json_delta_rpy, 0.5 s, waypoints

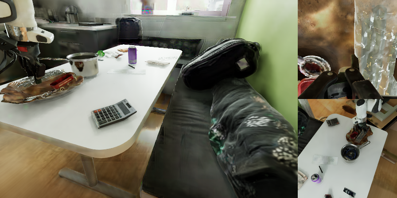R 382 228 72, -7 21 -98, -25 94 22, 42. Camera 266 -512 321, 66 56 -50, 66 -75 3

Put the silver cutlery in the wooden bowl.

{"arm": {"position": {"x": 2.5, "y": 1.5, "z": -1.7}, "rotation": {"roll": 0.3, "pitch": -0.2, "yaw": -0.1}, "grip": 0.02}}
